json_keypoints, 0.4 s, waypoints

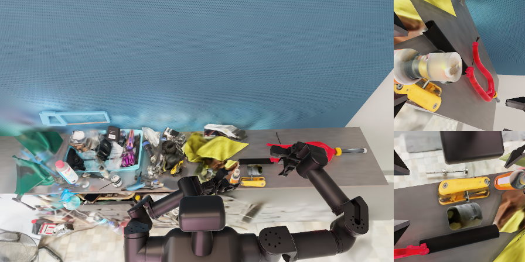R 411 -418 349, 4 23 -97, 99 -17 -1, 58. L 408 -183 248, 46 -79 -41, -86 -50 1, 72. Camera -128 -3 1482, 57 2 -82, -1 -100 -3
{"right": {"points": [406.3, -445.7, 465.3, 372.0, -410.8, 349.0, 449.2, -424.3, 348.5]}, "left": {"points": [352.8, -88.9, 297.3, 368.0, -206.5, 247.9, 447.3, -160.3, 247.4]}}

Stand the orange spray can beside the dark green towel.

{"right": {"points": [406.4, -445.8, 465.3, 371.8, -410.9, 348.9, 449.7, -424.5, 348.5]}, "left": {"points": [329.5, -48.4, 356.6, 344.5, -166.0, 306.6, 424.5, -119.0, 306.0]}}
